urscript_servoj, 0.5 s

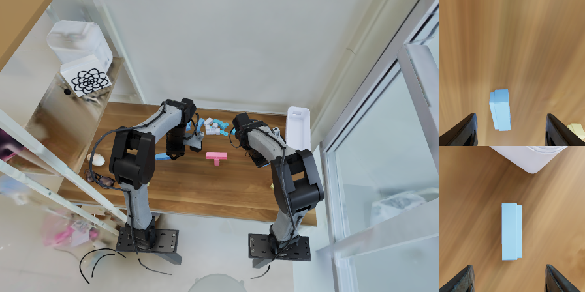R joints 22 100 66 -53 25 83, 317 -178 74, 20 -38 -90, -88 -47 0, 53. L joints -16 113 84 -69 -12 66, 328 172 67, -8 23 -97, -99 -13 5, 54. Camera -138 -39 943, 49 3 -87, 5 -100 -1
servoj([0.3840, 1.7452, 1.1548, -0.9329, 0.4387, 1.4507]) # right
rq_move(118) # right
servoj([-0.2800, 1.9659, 1.4595, -1.2052, -0.2037, 1.1558]) # left
rq_move(115) # left

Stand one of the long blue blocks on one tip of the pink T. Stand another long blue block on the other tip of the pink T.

rq_move(114) # right
servoj([-0.2592, 2.0000, 1.5020, -1.2325, -0.3514, 1.1332]) # left
rq_move(114) # left
